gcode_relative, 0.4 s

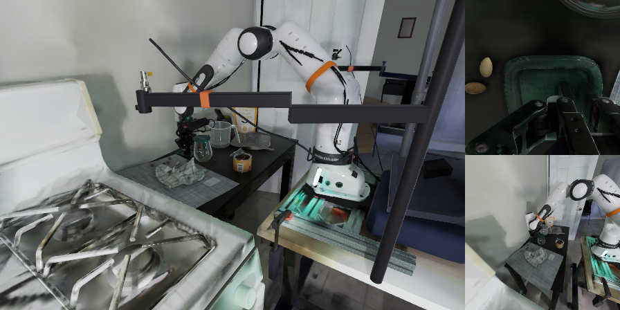R 685 36 16, -1 1 -100, -2 100 1, 16. Camera -190 904 539, 51 -75 -41, -83 -56 0

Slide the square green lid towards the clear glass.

G91 G1 X-6.5 Y-5.2 Z-1.7 A-0.1 B-0.3 C-4.4 S16.4
